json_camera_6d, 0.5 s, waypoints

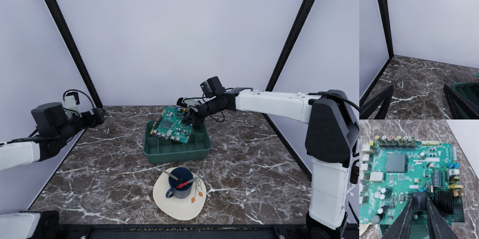R 29 -2 641, -68 33 65, 32 -67 67, 23. L -376 -28 608, 6 -43 90, 97 -18 -15, 95. Camera 578, -1 -76 -65
{"right": {"position": [0.029, -0.002, 0.641], "rotation": [-0.659, -0.663, -0.354, 0.316, -0.672, 0.670], "gripper": 0.023}, "left": {"position": [-0.376, -0.028, 0.608], "rotation": [-0.226, -0.882, -0.412, 0.972, -0.179, -0.150], "gripper": 0.095}}

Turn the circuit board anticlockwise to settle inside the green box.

{"right": {"position": [0.027, 0.018, 0.663], "rotation": [-0.695, -0.539, -0.476, 0.033, -0.685, 0.728], "gripper": 0.011}, "left": {"position": [-0.376, -0.028, 0.608], "rotation": [-0.226, -0.882, -0.413, 0.972, -0.179, -0.150], "gripper": 0.095}}
